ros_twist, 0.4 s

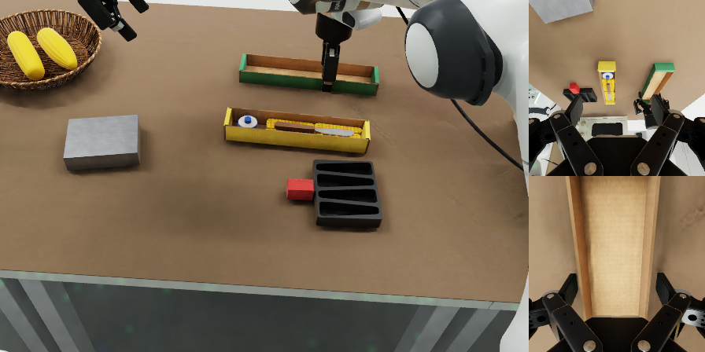R 679 -158 11, -2 -1 -100, -100 8 2, 87. L 550 201 207, -3 -57 -82, 100 -6 0, 87. Camera -246 -17 721, 66 -1 -75, 3 -100 4

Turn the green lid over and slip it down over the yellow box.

right_twist: {linear: {x: 0.002, y: 0.001, z: -0.001}, angular: {x: 0.01, y: 0.00, z: -0.01}}
right_gripper: {position: 0.045}
left_twist: {linear: {x: 0.000, y: 0.000, z: 0.000}, angular: {x: 0.00, y: 0.00, z: 0.00}}
left_gripper: {position: 0.087}
